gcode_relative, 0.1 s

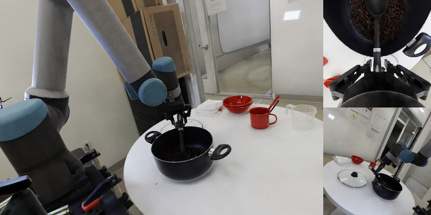R 497 36 134, 21 22 -95, -70 71 1, 42. Camera 62 -522 467, 51 79 -33, 77 -60 -24

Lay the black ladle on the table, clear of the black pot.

G91 G1 X0.2 Y0.4 Z0.8 A-0.2 B0.0 C0.0 S20.3
